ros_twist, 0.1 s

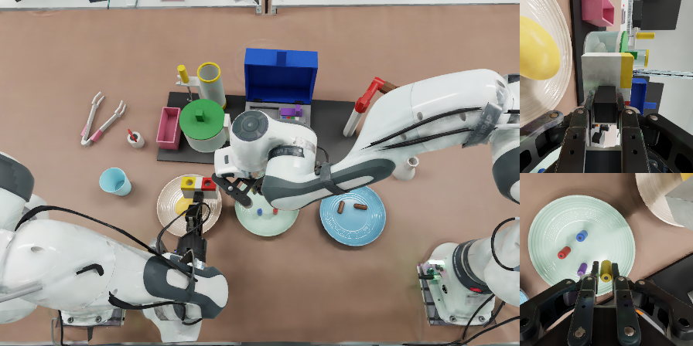R 212 54 117, -3 1 -100, 62 78 -1, 15. L 164 205 136, 96 0 -28, 28 -1 96, 22. Camera -81 26 1034, 34 1 -94, 0 -100 -1

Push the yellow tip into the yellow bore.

right_twist: {linear: {x: 0.002, y: 0.056, z: 0.132}, angular: {x: -0.01, y: 0.25, z: 0.06}}
right_gripper: {position: 0.000}
left_twist: {linear: {x: 0.000, y: 0.000, z: 0.000}, angular: {x: 0.00, y: 0.00, z: 0.00}}
left_gripper: {position: 0.000}
